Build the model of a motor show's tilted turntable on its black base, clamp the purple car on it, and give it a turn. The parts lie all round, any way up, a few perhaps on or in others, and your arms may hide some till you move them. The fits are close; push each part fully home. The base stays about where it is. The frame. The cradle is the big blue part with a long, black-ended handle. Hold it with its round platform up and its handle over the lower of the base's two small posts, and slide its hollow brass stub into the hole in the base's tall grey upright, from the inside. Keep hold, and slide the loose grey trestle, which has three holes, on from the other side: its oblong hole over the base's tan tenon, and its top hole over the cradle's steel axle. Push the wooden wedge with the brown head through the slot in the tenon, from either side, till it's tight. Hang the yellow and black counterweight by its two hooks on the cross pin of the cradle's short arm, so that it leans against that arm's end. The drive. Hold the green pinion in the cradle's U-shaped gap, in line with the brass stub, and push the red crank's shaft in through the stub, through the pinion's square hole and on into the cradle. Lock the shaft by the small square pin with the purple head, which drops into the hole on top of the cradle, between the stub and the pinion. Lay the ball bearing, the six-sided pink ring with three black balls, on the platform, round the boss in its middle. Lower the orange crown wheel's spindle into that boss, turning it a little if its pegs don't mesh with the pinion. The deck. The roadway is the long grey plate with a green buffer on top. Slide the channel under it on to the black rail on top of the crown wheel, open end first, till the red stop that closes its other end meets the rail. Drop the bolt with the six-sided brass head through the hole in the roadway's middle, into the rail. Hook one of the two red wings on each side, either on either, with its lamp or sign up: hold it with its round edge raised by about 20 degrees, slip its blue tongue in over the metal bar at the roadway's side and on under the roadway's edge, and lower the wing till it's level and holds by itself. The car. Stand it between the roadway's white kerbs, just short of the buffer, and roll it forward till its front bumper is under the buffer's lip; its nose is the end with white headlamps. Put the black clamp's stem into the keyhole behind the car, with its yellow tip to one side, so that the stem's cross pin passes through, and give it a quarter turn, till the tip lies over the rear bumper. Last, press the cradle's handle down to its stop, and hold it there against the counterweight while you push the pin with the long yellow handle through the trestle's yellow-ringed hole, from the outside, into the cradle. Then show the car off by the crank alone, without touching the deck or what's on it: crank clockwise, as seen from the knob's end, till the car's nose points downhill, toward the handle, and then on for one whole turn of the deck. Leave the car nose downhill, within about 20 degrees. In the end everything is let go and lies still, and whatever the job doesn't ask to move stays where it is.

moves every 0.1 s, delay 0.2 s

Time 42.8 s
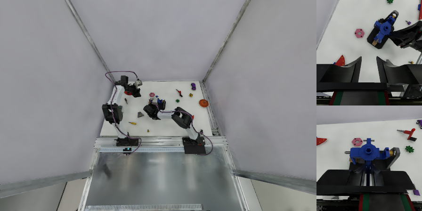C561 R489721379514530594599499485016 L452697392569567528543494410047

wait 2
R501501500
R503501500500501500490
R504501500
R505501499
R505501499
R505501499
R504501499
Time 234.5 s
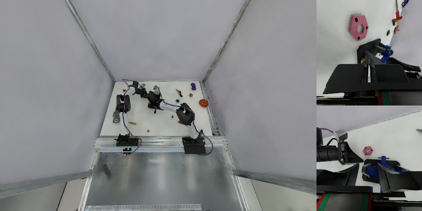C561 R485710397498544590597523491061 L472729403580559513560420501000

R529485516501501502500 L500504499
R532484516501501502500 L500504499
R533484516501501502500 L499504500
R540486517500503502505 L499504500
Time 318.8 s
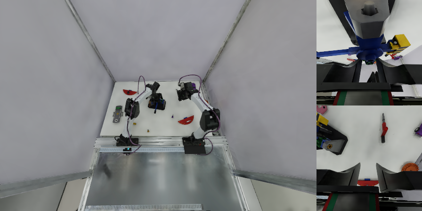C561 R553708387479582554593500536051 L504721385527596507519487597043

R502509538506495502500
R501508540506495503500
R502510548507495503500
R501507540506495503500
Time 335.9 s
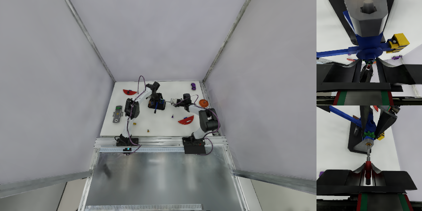C561 R529718380419543540516450585018 L504720385527596507519487597043

R497499501
R496499501
R495500501
R495501501
R495501501
R495500501
R494499501
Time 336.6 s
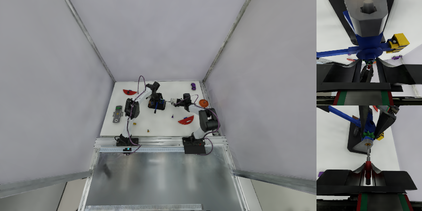C561 R528718380419543540516450585018 L504720385527596507519487597043

R495500502
R496500502
R497500502
R497500502
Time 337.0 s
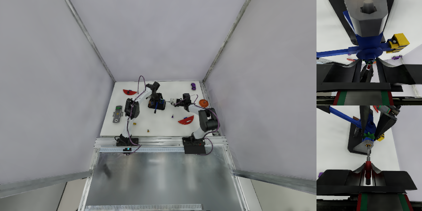C561 R528718380419543540515450585018 L504720385527596507519487597043

R497499502
R497499502
R498499502
R500499503
R501499503
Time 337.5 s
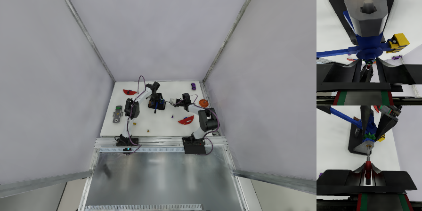C561 R527718380419543539515450586018 L504720385527596507519487597043

R500499502
hold
hold
hold
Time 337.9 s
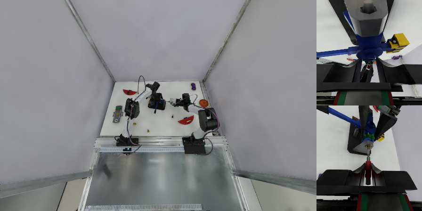C561 R527718380419543540516450585018 L504720385527596507519487597043

hold
R497501500
R493501500
R491501500
R491501500
R493500502
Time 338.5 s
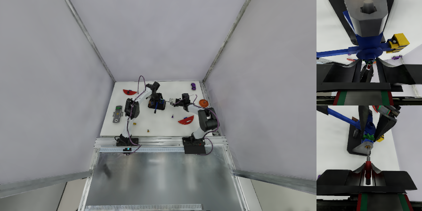C561 R526718380419543540516450585018 L504720385527596507519487597043

R495499503
R495499504
R496499503
R496499502
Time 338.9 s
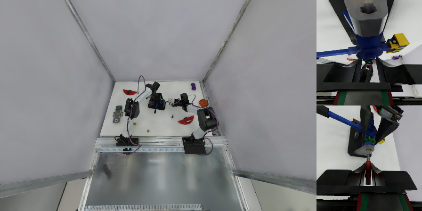C561 R523719380419543540516450585018 L504720385527596507519487597043

R496500502
R496500502
R496500502
R498500501
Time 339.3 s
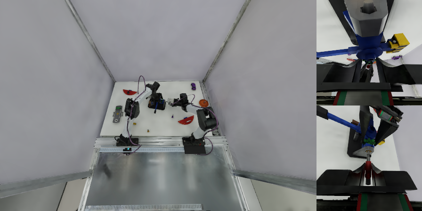C561 R522719381419543540516450585018 L504720385527596507519487597043

hold
hold
hold
R499499501498501500490
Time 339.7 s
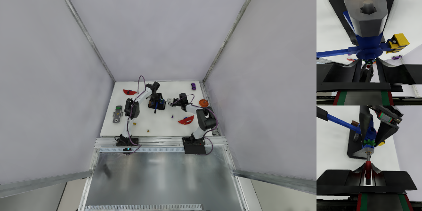C561 R521718381419543540516450585018 L504720385527596508519487597043

R497499501497501501490
R496500501500501500490
R496502500504500499490
R496503500505500499490
R497504501504500499490
R498503501500500500490
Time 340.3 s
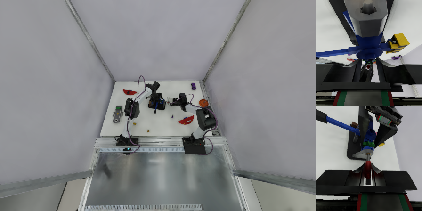C561 R519718382419543541516450585018 L504720385527596508519487597043

R497501502497500501490
R496500502496500501490
R495499502497500501490
R495500502500500500490
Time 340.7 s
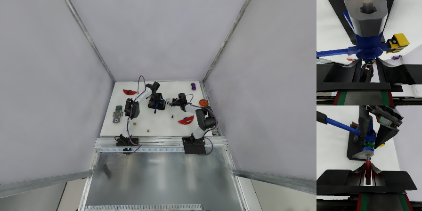C561 R519718382419542540517451585018 L504720385527596508519487597043

R498501501502501499490
R498501501
hold
hold
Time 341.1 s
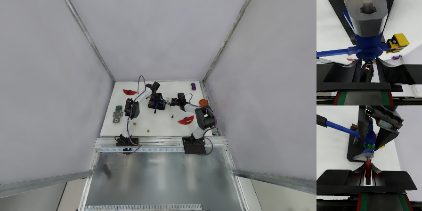C561 R517718382419543540516451586018 L504720385527596508519487597043

R502501500
R502501500
R502501500
R502501500
R502501500
R502501500
R502501500
R502501500
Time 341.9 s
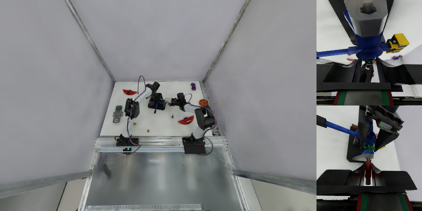C561 R516718382419542540516451585018 L504720385527596508519487597043

hold
hold
hold
L500500500500500500514
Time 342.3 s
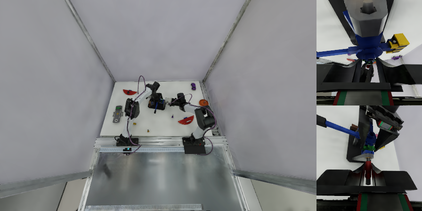C561 R516718382419542540516450585018 L504720385527596508519487597043

L500500500500500500514
L500500500500500500514
hold
hold
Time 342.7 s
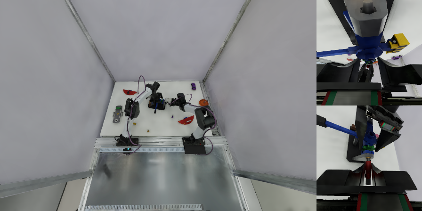C561 R516718382419542540517450585018 L504720385527596508519487597055

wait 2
L499497500
L498493499
L497489499
L497485499
L496481499
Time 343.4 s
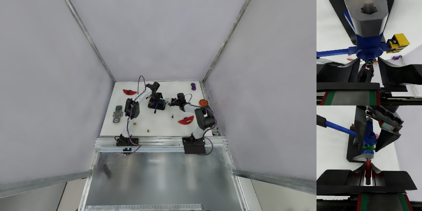C561 R516718382419542540517450585018 L504720385527596507519487597056

L495479498
L492474497
L489467497
L479464491506504499500
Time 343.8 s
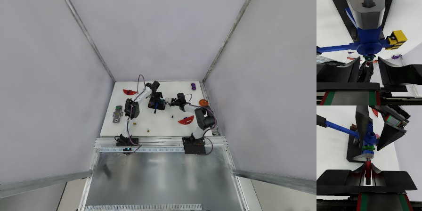C561 R516718382419542540517450585018 L504717385527596507519488597056

L469464483510507499500
L473471482510507499500
L471472482514508498500
L472478485517509497500
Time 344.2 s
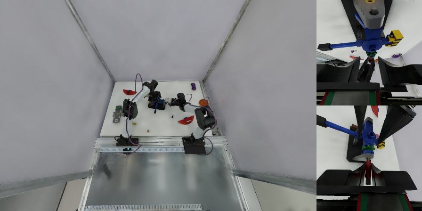C561 R516718382419542541517450585018 L498712381526596507521488597056

L467490480517510499500
R499500500499500500490 L463490481518510500500
R498499500498499501490 L464488484521511499500
R498499501497499502490 L466489485521511499500
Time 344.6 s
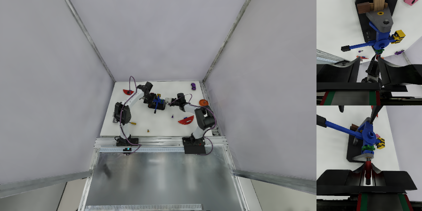C561 R516718382419542541516450585018 L489708373528595513527480594056

R497500501499499501490 L465493484521511501500
R495500500501499501490 L468495485520510502500
R495501500503499500490 L471497486519510502500
R496501501504499500490 L477497490517509502500
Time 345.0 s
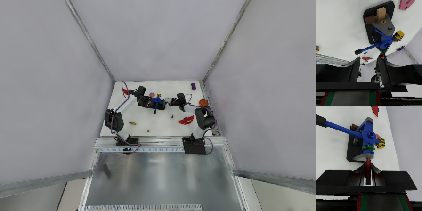C561 R516718382419542541516450585018 L477707366529593523533467588056

R496501502504500500490 L481497494516508502500
R496502502 L484498496515508503500
R496502502 L486499496514507503500
R496502502 L487499497513506503500
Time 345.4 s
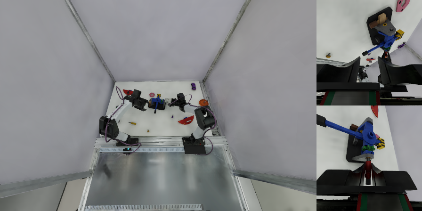C561 R516718382419541541516448584018 L470706361530590532540458582056

R496503502 L489499498512505502500
R495502503498499501490 L492499501509504502500
R494500504494499502490 L495499502507503501500
R493499504494499502490 L497499503506502501500
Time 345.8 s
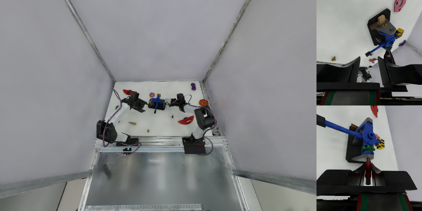C561 R516718382419541542516447583018 L467706359530588537544453576056

R492498503494499502490 L497499503506502501500
R491500503497499502490 L497499503505501501500
R490501504500499502490 L497499503505501501500
R490501504 L498499502504501500500
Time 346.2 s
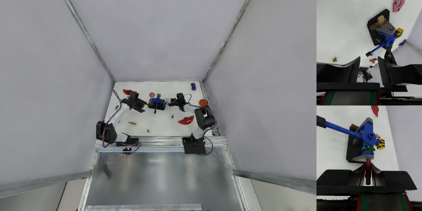C561 R516718382419543541516449585018 L466706359530587538545452575056

R491501504 L499499502503500500500
R492501503
R493501503
R493501503
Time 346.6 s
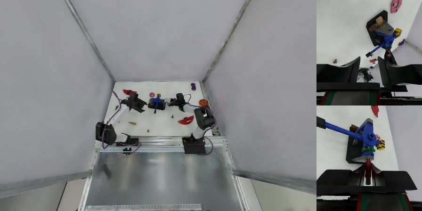C561 R515718382419542541516448584018 L466706359530586541546449573056

R494501503
R494500503
R497500503
R498500502
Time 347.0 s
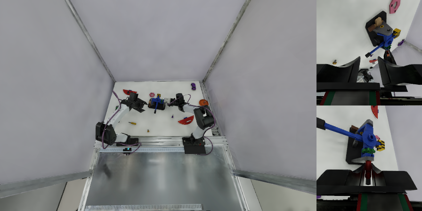C561 R514718382419541541516448584018 L466706360530586542546449573056

R498500502
R498500502
R498500502
R498500502
R498500502
R498500502
R498500502
R498500502
R498500502
R499500501
R501500500500500500490
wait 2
R501500500500500500531
R501500500500500500531
R501500500500500500528
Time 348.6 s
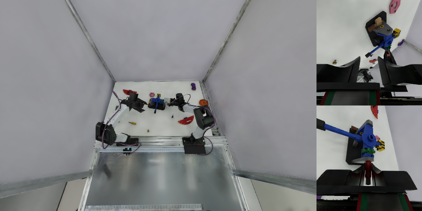C561 R514718383419541541516449584019 L466706360530586542546449573056

hold
R501498500
R501498500
R500498500
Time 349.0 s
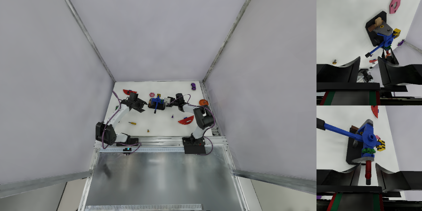C561 R514719383419541541516449584048 L465706360530586542545449573056

R505496497
R510493495
R516490491
R521487487
R526486480
R528489475499497499500
R527494472497496496500
R525497472497495492500
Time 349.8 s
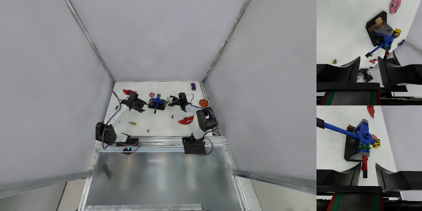C561 R520713382419539544519447582048 L465706360530586542545449573056

R518504469496493486500
R513510465496492481500
R510513464497491476500
R510512467499491474500
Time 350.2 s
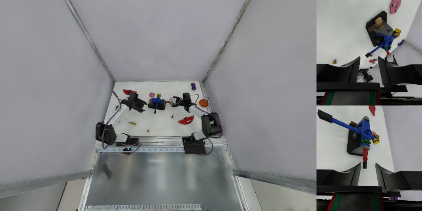C561 R527710377421544543515445582048 L465706360530586542545449573056

R507511468500490472500
R509512468501490472500
R510514469501489471500
R511514469502489471500
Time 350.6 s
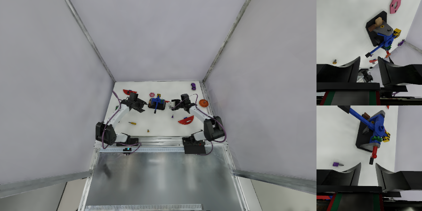C561 R528713369429560537496444583048 L465706360530586542545449573056

R511513471502488472500
R510511472503487472500
R511510474504487473500
R511509475504486473500
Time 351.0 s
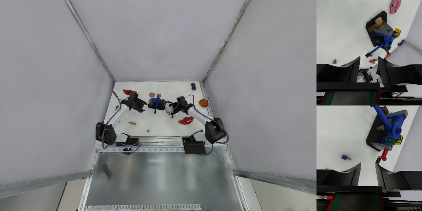C561 R528717361442576531473447580048 L465706360530586542545449573056

R511509476504486473500
R511509477504486473500
R511509478505485474500
R512510479505485474500
